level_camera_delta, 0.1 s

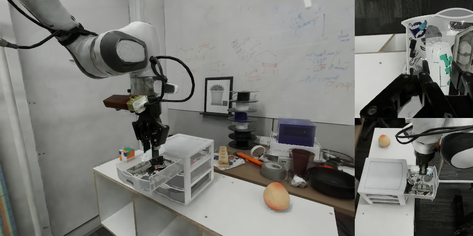R -84 197 488, 0 100 -1, -76 0 65, 34. Camera 396, -1 19 98, 100 3 0

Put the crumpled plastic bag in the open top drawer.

R498516498500500500466
